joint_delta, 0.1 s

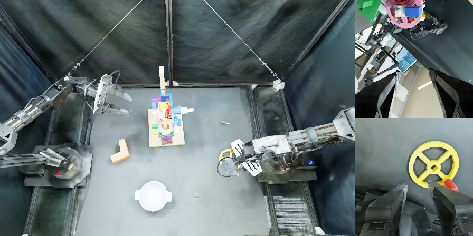R joints 4 -30 56 1 60 -24, -21 -294 85, -2 4 -100, 88 48 1, 29. L joints 62 -20 37 -82 76 -28, 138 157 330, -30 -94 -18, 59 -33 73, 42. Camera -251 -6 1043, 43 -2 -90, -2 -100 2

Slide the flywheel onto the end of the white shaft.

R534560524491444528499 L499486471528485537501
